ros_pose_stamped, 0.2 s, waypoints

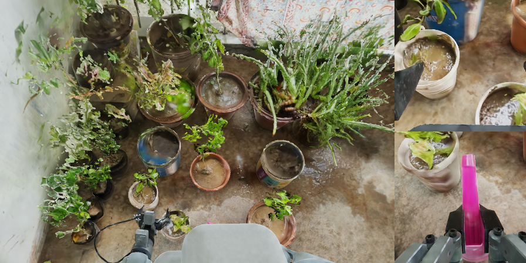R 207 -51 176, 41 59 -69, 76 -64 -10, 15. L 306 215 232, 81 -11 -58, -13 -99 2, 101. Camera 33 55 1463, 45 -2 -89, -2 -100 1
right_pose: {position: {x: 0.2065, y: -0.0507, z: 0.1756}, orientation: {x: -0.843, y: -0.368, z: -0.333, w: 0.207}}
right_gripper: {position: 0.0146}
left_pose: {position: {x: 0.3056, y: 0.2146, z: 0.2319}, orientation: {x: 0.887, y: -0.053, z: 0.458, w: 0.036}}
left_gripper: {position: 0.1014}

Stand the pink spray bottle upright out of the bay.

right_pose: {position: {x: 0.1741, y: -0.0439, z: 0.1689}, orientation: {x: -0.842, y: -0.369, z: -0.330, w: 0.213}}
right_gripper: {position: 0.0000}
